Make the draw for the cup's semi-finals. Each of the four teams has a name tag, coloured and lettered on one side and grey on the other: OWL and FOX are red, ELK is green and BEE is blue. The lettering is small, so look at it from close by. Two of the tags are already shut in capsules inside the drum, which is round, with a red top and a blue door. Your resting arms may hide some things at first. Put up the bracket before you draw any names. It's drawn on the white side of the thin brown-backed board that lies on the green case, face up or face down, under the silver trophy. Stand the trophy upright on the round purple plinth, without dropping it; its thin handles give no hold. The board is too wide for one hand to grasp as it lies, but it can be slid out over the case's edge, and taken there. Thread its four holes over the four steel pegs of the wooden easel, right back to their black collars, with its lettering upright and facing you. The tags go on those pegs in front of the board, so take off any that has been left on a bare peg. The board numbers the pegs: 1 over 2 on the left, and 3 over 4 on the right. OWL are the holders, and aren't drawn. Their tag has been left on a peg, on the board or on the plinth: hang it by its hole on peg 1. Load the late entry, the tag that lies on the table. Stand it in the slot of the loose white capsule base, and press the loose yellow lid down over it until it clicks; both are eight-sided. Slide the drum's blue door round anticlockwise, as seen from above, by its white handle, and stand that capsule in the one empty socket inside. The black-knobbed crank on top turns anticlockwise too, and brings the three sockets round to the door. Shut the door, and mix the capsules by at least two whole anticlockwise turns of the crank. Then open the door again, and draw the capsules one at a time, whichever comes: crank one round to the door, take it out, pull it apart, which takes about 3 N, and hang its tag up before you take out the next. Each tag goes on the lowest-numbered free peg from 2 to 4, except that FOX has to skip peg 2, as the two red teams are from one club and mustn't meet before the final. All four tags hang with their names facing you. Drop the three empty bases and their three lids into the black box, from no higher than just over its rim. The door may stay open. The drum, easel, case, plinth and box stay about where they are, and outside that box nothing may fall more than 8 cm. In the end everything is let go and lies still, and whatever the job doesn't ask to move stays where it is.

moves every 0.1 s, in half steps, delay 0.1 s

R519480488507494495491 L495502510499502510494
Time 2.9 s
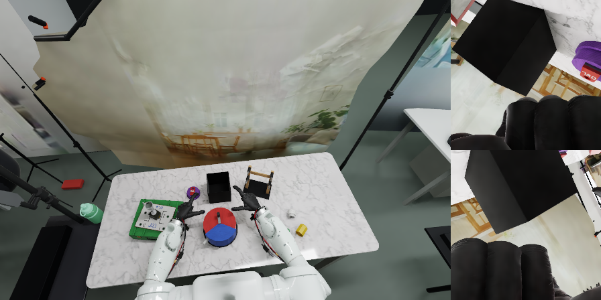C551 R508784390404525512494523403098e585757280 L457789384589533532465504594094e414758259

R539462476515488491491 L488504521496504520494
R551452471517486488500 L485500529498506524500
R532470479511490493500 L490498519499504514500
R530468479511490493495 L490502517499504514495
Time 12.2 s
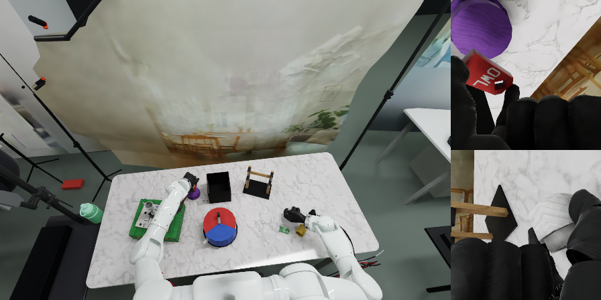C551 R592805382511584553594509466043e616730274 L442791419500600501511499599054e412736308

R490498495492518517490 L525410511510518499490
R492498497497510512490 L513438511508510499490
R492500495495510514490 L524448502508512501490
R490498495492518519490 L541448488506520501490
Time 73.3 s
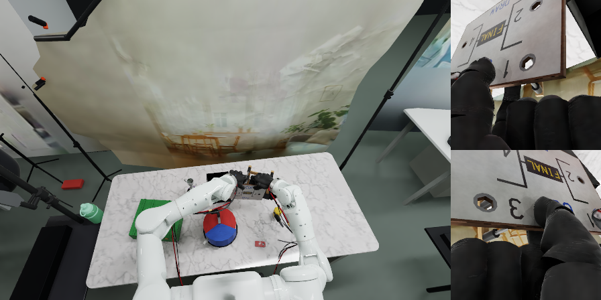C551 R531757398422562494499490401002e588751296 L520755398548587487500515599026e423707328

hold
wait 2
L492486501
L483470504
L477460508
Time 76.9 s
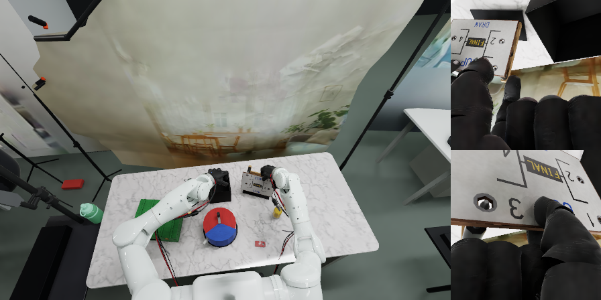C551 R547770419430572503468473409002e583744312 L497748400566575494488519597026e404711317

R506506523
R506506519
R503502510
R503502508
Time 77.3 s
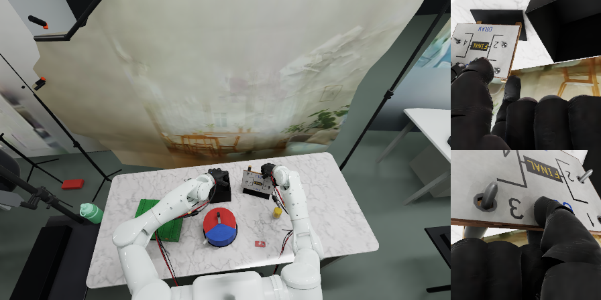C551 R548771423430572503468472409002e582743315 L497748400566575494488519597026e404711317

R503504512
R503504514
R503504514
R503502510
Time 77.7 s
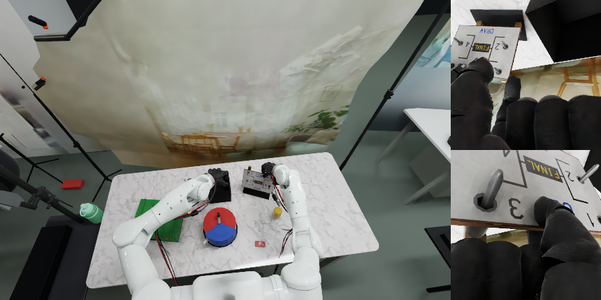C551 R548772425430572502469472409002e581742316 L497748400566575494488519597026e404711317

R503500506
hold
hold
hold
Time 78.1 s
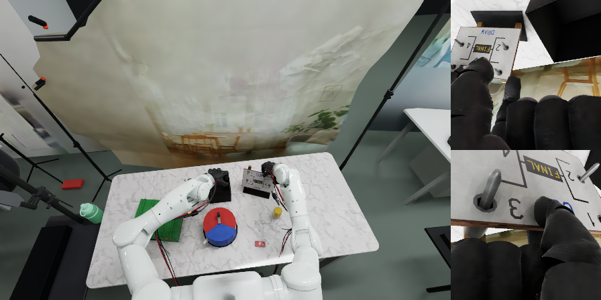C551 R548772426430572502469472409002e581741317 L497748400566575494488519597026e404711317

R502500500500500498524
R500500500500500498524
R500500500500500500515
hold
hold
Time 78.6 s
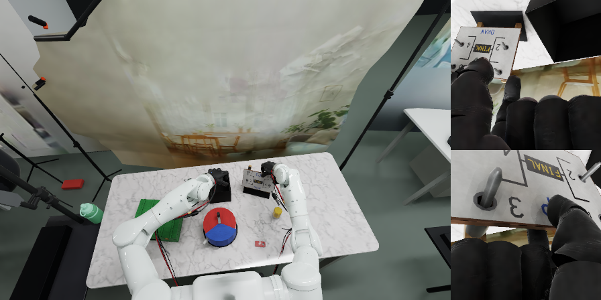C551 R549772426431572503468473409020e581741317 L497748400566575494488519597026e404711317

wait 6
R502484504 L494512483512510503508
R503468508 L486524464521522506508
R505454513 L481538448523528510512
R505454513 L481538448525526511509
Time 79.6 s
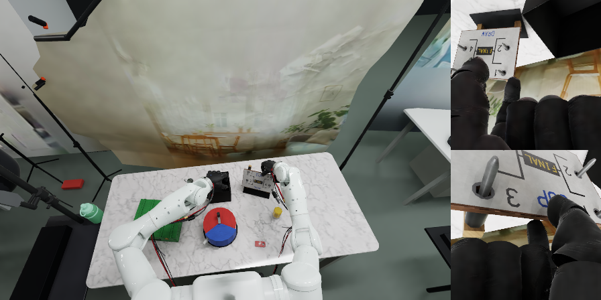C551 R549768427431572502469472409020e581740319 L495750396563578496497508600034e400712313

R496456483496494498518 L487532454523522508512
R489460455493486493518 L488530459517520508509
R484462442493482491510 L490526465516518506505
R490494439497490490508 L486526464517520508508
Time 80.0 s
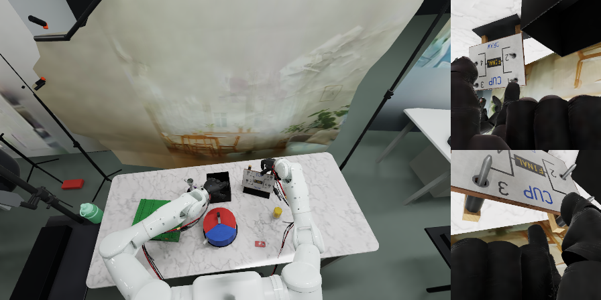C551 R548760422433574495474470408036e583738319 L492755388558581500512491599046e393713306

R494522437499496488507 L484528458519522508508
R497534447499498490500 L489522467516518506505
R501540454501502490500 L491520469512516505509
R505550454503508488500 L489518469515516508509
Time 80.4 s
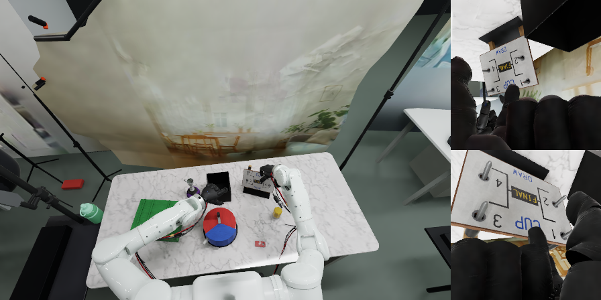C551 R547763410439579493473472408042e588742311 L490759381554584504528478594056e388712300

R505560448501508486500 L487520467515518508505
R504558446503504486500 L488518465513518507500
R502558444503504486500 L487516467515518508500
R502560442503504488500 L489516467515518508500
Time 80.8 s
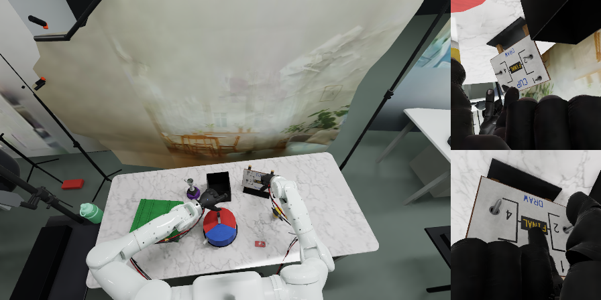C551 R548774400446584499466477409042e591747301 L487761375550586508541468586060e385711296

R498538462501502492500 L492512477508510505500
R500534460501498492500e520502464 L492510479508510505500
R499534450505498490500 L491508473514516505500
R499548434503496486500 L487512467515520508500
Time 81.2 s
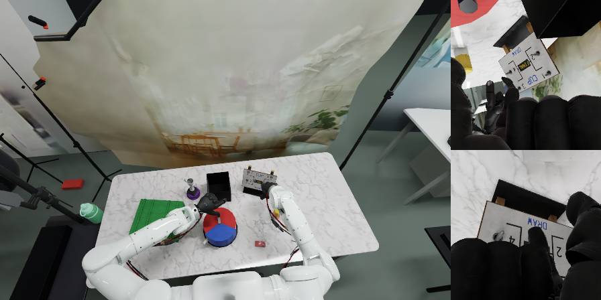C551 R549781392452588502464482409042e594748292 L486762371548587512550462578060e383710292

R495546429503494486500 L487512467515518508500
R495540429503492488500 L487510469513518507500
R495538427501490488500 L487508467513518509500
R497524453501494492500 L492506481507510507500e494502483
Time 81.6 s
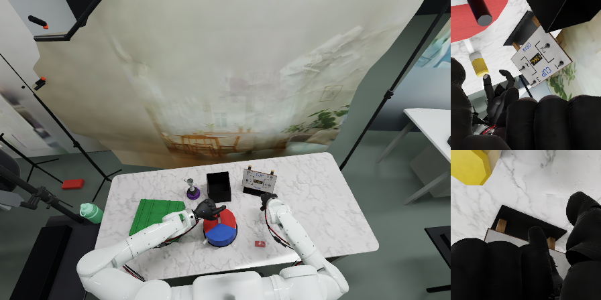C551 R549788381459591502466487407042e598748282 L484764365545588515561458567060e381709289

R495522451501494492500 L494504483510512505500e495504485
R494522441505490490500 L492504477514516505500
R492530425503486488500 L487508472513518507500
R495520447501492492500 L492508481508510505500
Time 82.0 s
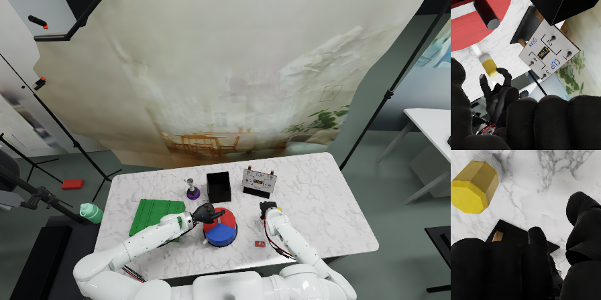C551 R548793368466594502472492404042e602746273 L482765360542589519570455555060e379709286

R493518447501490494500 L491508485508510505500
R494518439503488490500 L492508479511516507500
R492526423501486488500 L488512477513518507500
R492520445501490494500 L489508487510512505500
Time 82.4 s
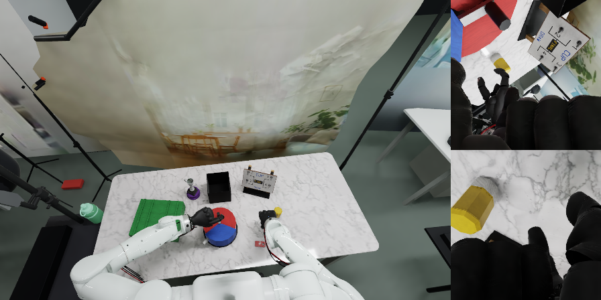C551 R547796359471596502478495403042e606742267 L481766357541589521576454545060e379708284

R494520445501490494500 L489510489510512505500
R494520437503488488500 L490512485511516507500
R490526421501484488500 L486516482513516509500
R492518445499490494500 L489510489509510507500
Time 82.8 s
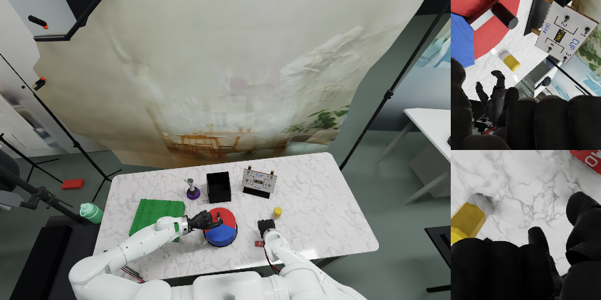C551 R546800346479598502487499401042e609737261 L479768353539588525583454531060e378707283

R495528451499492494500 L487516487511516507500
R495538451503490492500 L484522480519526510500
R494534457498494496500 L480528478521528512500
R500516480 L482528480521528512500
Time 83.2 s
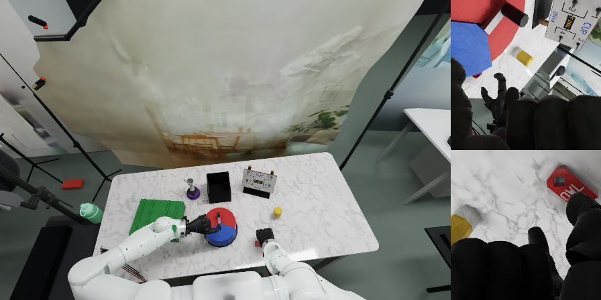C551 R545806337482598501492500400042e610735257 L476772349538588530590457511060e378707282

L482530482521528512500
L482532482521530512500
L484534482521530512500
L484534484521530512500
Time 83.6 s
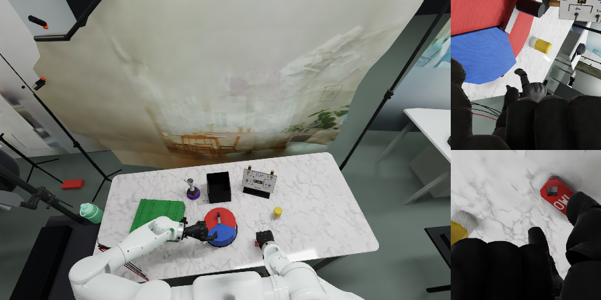C551 R545806337482598501492499400042e611735257 L473777345538586535593464488060e378707283

L486534484519530512500
L486534484519530512500
L486530484519526510500
L487526487517522508500e504510502
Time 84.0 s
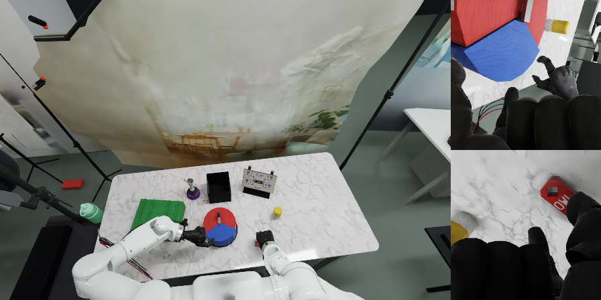C551 R545806337482598501492500400042e611735257 L470784341538584539590476463060e379708286

L491522491511518507500
L498518496508512505500
L500516500506506503500
L500516500504504502500
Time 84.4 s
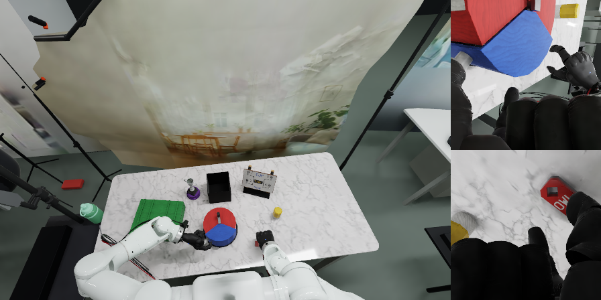C551 R545806337482598501492500400042e611735257 L468788340540582542586484451060e380709287

L500518498502504502500
L500518498502506502500
L500518498
L500510498
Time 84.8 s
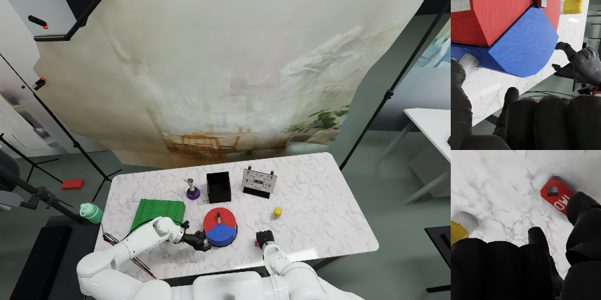C551 R545806337482598501492500400042e611735257 L468791339540582542584486448060e380710288

L500506498
hold
hold
R498520504500500500495
R497534506500500500495
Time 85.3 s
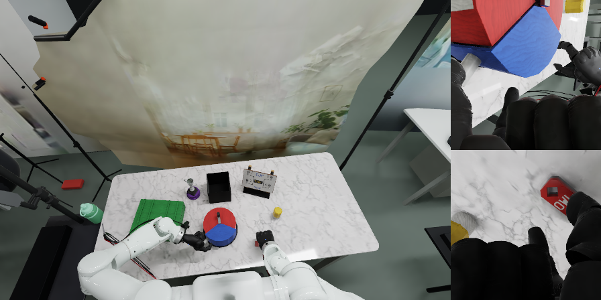C551 R545807337482598501492500400042e610735257 L468791339540582542584486448060e381710288

R497538506
R497528506
R498522504
R496518502
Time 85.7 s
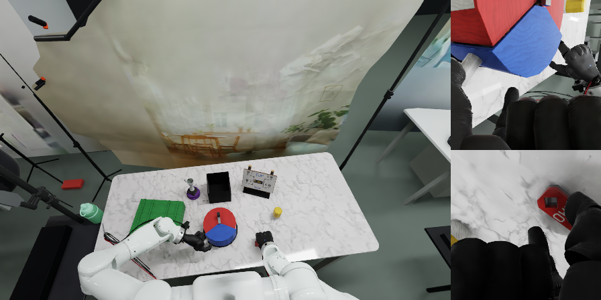C551 R545814339483598501492500400041e608738257 L468792339540582542584486448060e381710288

R496518500
R496516500
R498514502
R498510502
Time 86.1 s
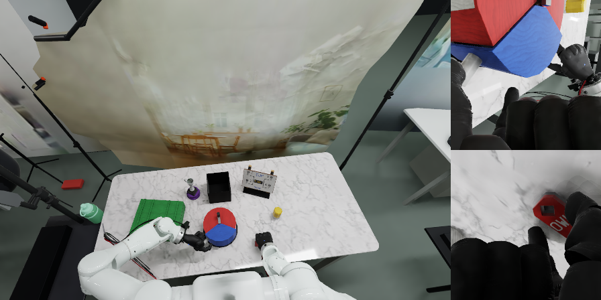C551 R545817338483598501491499400041e607739256 L468792339540582542584486448060e381710288

R498508502500500500489
R496508500500500500489
R496506500
hold
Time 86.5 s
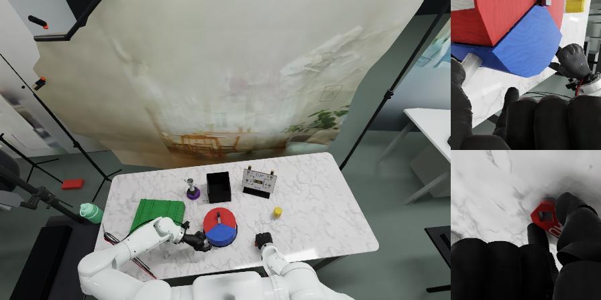C551 R545818338483598501491499400029e606740256 L468792339540582542584486448060e381710288

R498500502502498500482
R498500502502498500482
R498500500500500500486
R498500500500500500486
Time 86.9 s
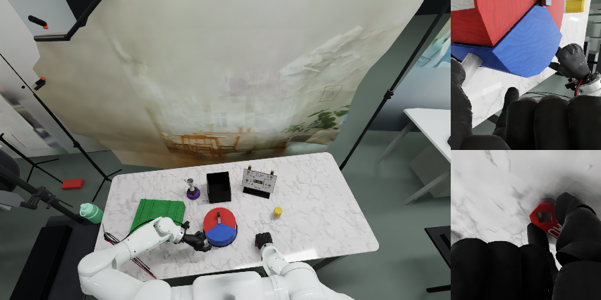C551 R545818339483598502492500400027e606740256 L468792339540582542584486448060e381710288

R498500500500500500486
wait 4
R500474500
R500450500
R493444527509488489490
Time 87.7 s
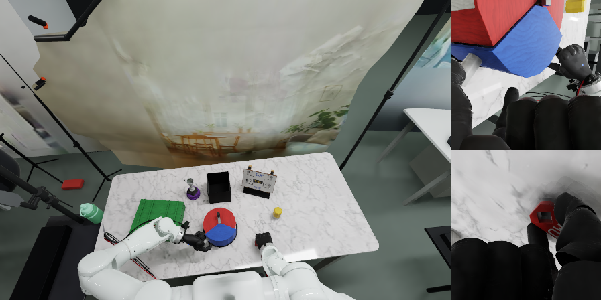C551 R545814338483598501491499400027e606740258 L468792339540582542584486448060e381711288

R487456551516478480490
R481460564519474476490 L508528503
R481462564519474476490 L517556506
R482464560516476478490 L534548479500498504500
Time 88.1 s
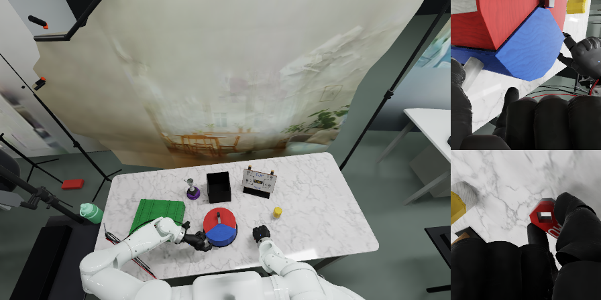C551 R542806349498599511509511401027e607741264 L470797340540581542584486448060e382712289

R482468556516478478490 L547526459499496506500
R488476541512484485490 L543506458
R488480537509486487490 L546502463498494504500
R490476541512482481490 L558502466497490510500
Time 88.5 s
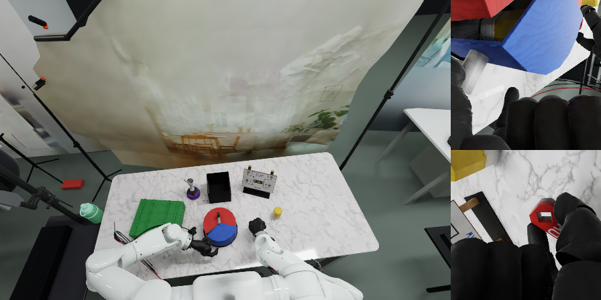C551 R539801357508598519523517404027e605743270 L477800335535583544587489451060e384715291

R490476541512484483490 L564498462495494508500
R490476541512484485490 L567498473495494506500
R487474545514482483490 L572500483497492508500
R490476541512484483490 L568498485497494506500
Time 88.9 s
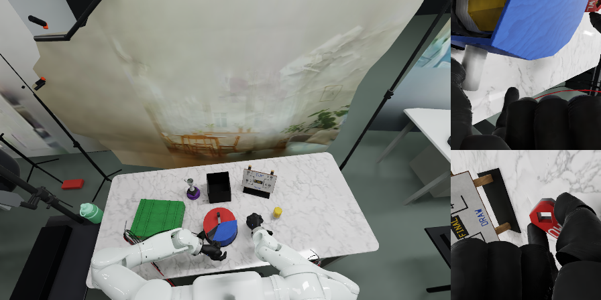C551 R537796366518594530538522410027e604744276 L490802330525586544591495458060e387719295

R490476541512484483490 L569496497497494506500
R487474545514482481490 L572498507497490508500
R488476541512484483490 L569496509499492506500e543538529
R488476541512484485490 L564498519499492508500e549538527
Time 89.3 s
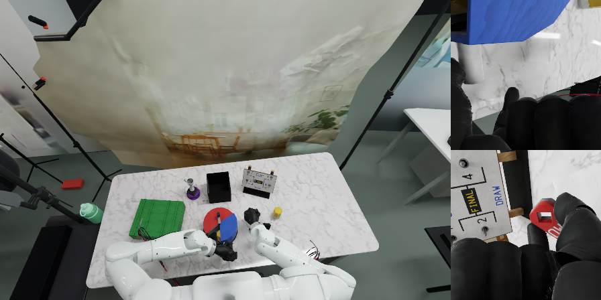C551 R535792373525589539550523416027e604744281 L502802330518588544593499463060e394724301

R487472545514480483490 L565500529497490508500
R492476541512482483490 L561496530499492506500
R494476542512484483490 L552498540499492508500
R491474545514482481490 L551500548497490508500
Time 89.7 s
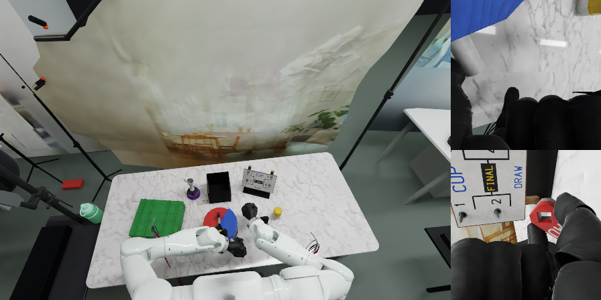C551 R532787381528582550563523426027e603743286 L513802335510589543595504469060e405730307

R491476543512484483490 L547498549499490508500
R491474547512482479490 L541500554499492508500
R486466557517478476490 L538500560499490508500
R485462563519476474490 L526498561499490506500
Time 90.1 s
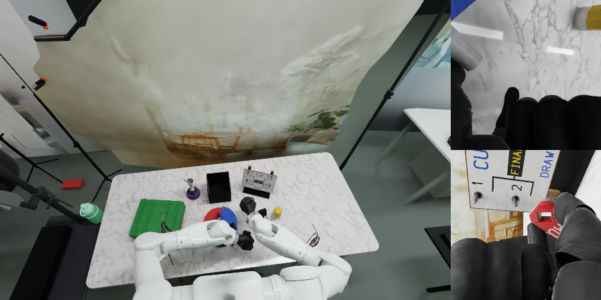C551 R530782390532573561575520437027e603742292 L522803344502591542596510475060e416733313

R487464565519476474490 L519496550499494506500
R487464563519474476490 L507496529
R488464561517476476490 L505494513
R496476540510486483490 L500496504
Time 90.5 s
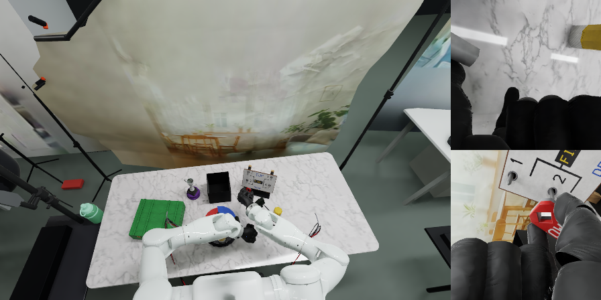C551 R526775404530556577589511457027e602738301 L525803351497591542597513478060e422733316

R496480536509488487490 L500496504
R493482533510486485490 L500496504
R494478536510488485490 L500496504
R495484526507490491490
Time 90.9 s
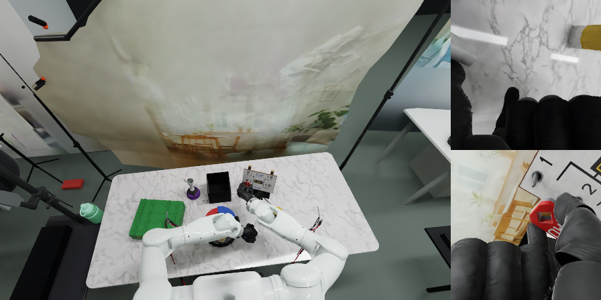C551 R525771409529549582593506464027e601736305 L525803352497591542597513478060e423733316

R498490522505494494490
R502496522505496494490
R500496520504496496490
R500496516502496496490
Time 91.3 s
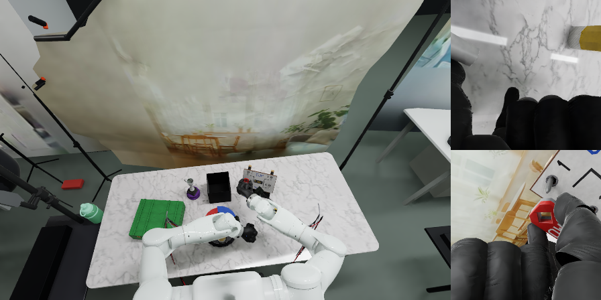C551 R524770414527544585595502469027e600734308 L525803352497591542597513478060e423733316

R500496516
R500496516502498496490
R500496516502496496490
R501498510 Le499490506
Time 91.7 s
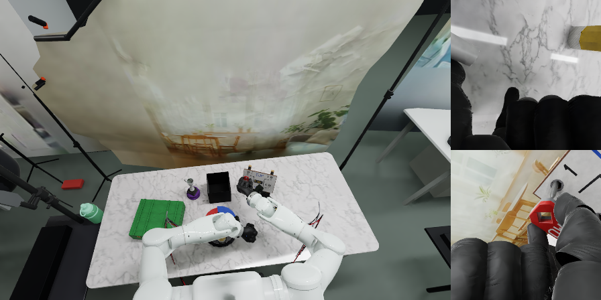C551 R524769417526543586596500471027e600734309 L525803352497591542597513478060e423733316

R501496506 Le499490506
hold
hold
hold
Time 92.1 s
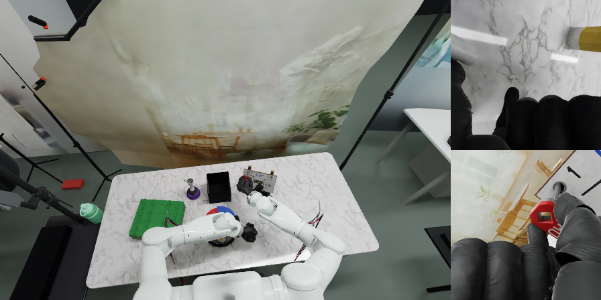C551 R524769418526543587596500472027e599734310 L525803352497591542597513478060e422732317

hold
R507508511500500504490 L497502490
R512514521497500506490 L494500481
R515514530 L504472482
R513508533 L513448487
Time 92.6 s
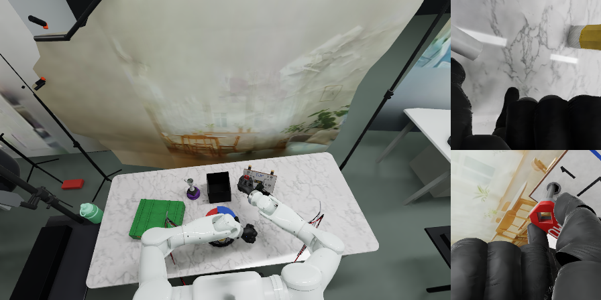C551 R525771421524544586596502472027e598734311 L525802350496591541597514479060e421731317

R511506531 L509426509499500494500
R509508527 L496424522497500490500
R506506517 L488446523499498494500
R503502506 L479452526499498492500e473462509
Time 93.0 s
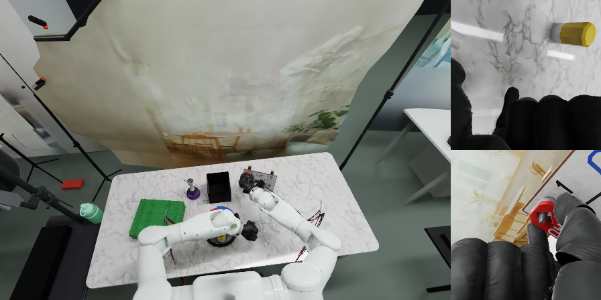C551 R527773426524544586596502472027e596734313 L525789352500592540597509479060e418727318

L471448529495498489500e463454508
L457442544495496489500
L475462528497498494500
L475464530497494492500
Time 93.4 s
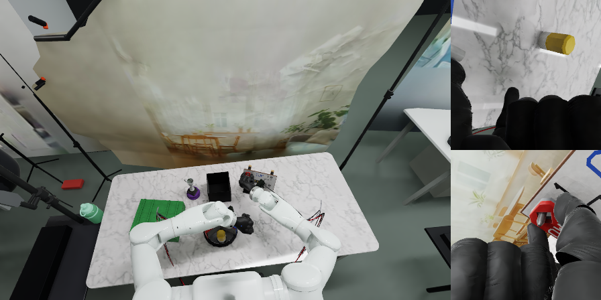C551 R527773426525544586596502472027e596734313 L520781357505593537598502480060e413722318

L467458531493488487500
L453448543493484485500
L453458541491484485500
L456470540491486487500
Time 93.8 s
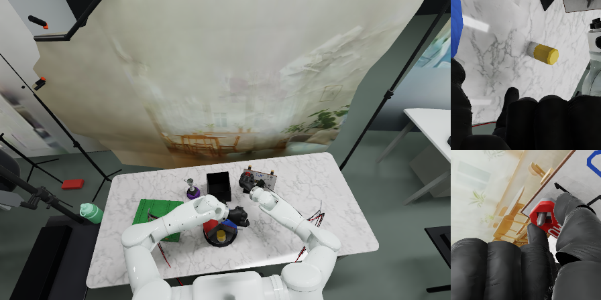C551 R527773426524544586596502472027e596734313 L514773362511594532599493487060e407719316

L460482534493486489500e473486487
L467486527495488491500
L476490518496492496500
L480498514496494496500
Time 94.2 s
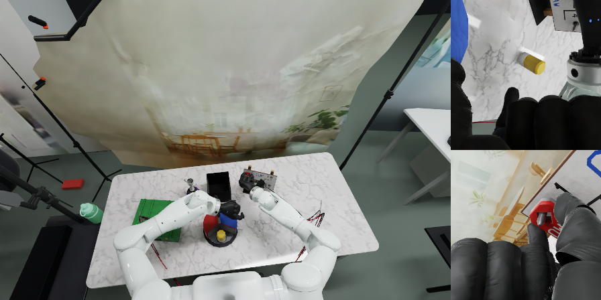C551 R527773426524544586596502472027e596734313 L507770368515595529599486496060e402717313

L482500514499494494500
L483506512498494496500
L485506509496496496500
L487504509496496496500
